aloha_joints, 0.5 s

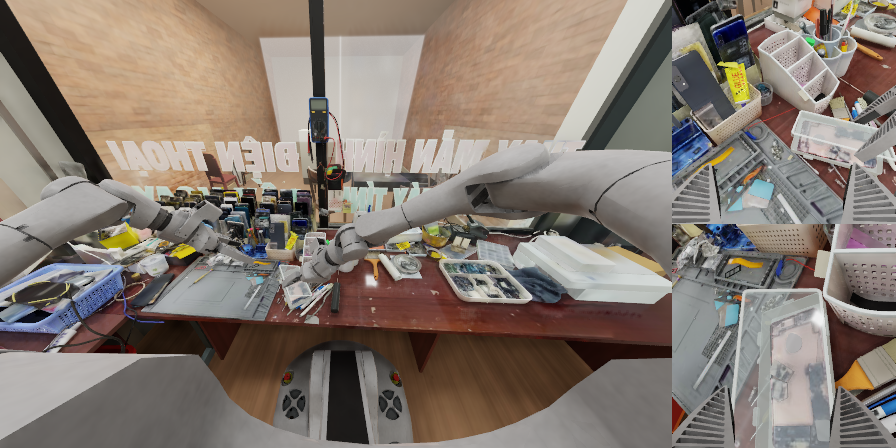R joints 9 -18 -126 -94 145 -6 -17, 260 171 63, 25 56 -79, 38 -81 -45, 95. L joints 81 71 -8 -103 -30 49 -62, 288 351 199, 44 -47 -76, -73 -69 0, 119. Base. Camera -235 25 618, 87 0 -50, 1 -100 0
[1.411, 1.241, -0.134, -1.799, -0.517, 0.861, -1.079, 0.99, 0.153, -0.317, -2.197, -1.638, 2.534, -0.105, -0.300, 0.80, 0.000, 0.000, 0.000]

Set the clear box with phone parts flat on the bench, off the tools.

[1.411, 1.241, -0.134, -1.799, -0.517, 0.861, -1.079, 0.99, 0.197, -0.407, -2.201, -1.796, 2.532, -0.062, -0.320, 0.70, 0.000, 0.000, 0.000]
